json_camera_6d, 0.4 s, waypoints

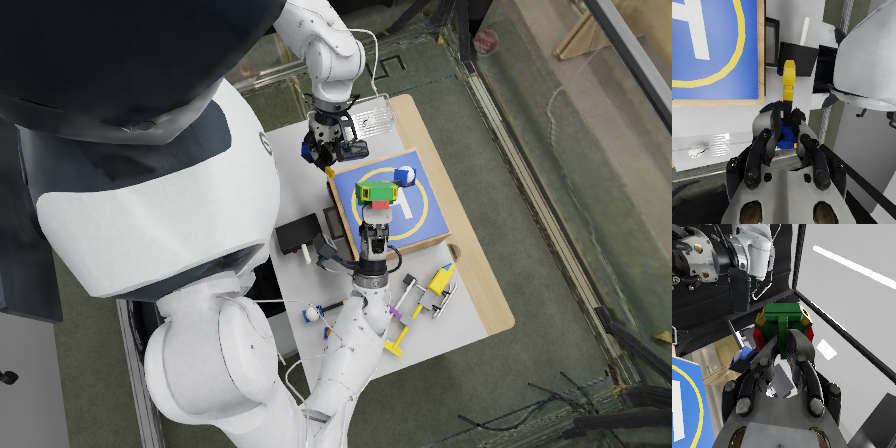R 79 -41 755, 1 -95 -31, 17 31 -94, 10. L -38 -154 913, -15 70 69, -87 24 -43, 9. Camera 1072, 0 -27 -96
{"right": {"position": [0.079, -0.041, 0.755], "rotation": [-0.986, 0.047, -0.162, 0.169, 0.307, -0.937], "gripper": 0.010}, "left": {"position": [-0.038, -0.154, 0.913], "rotation": [0.468, 0.669, -0.578, -0.871, 0.238, -0.431], "gripper": 0.009}}

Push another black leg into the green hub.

{"right": {"position": [0.084, -0.047, 0.745], "rotation": [-1.000, -0.009, 0.020, -0.022, 0.323, -0.946], "gripper": 0.000}, "left": {"position": [-0.015, -0.133, 0.864], "rotation": [0.556, 0.526, -0.643, -0.819, 0.218, -0.531], "gripper": 0.000}}
